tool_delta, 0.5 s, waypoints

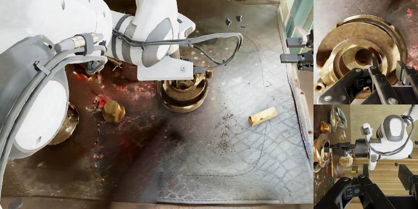R 241 593 473, -100 -1 6, 0 -100 -1, 52. L -39 773 530, 3 100 0, -100 3 6, 32. Camera 852, -8 86 51, 100 10 0

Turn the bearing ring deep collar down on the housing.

R499496500501500500500 L495511504496500498468
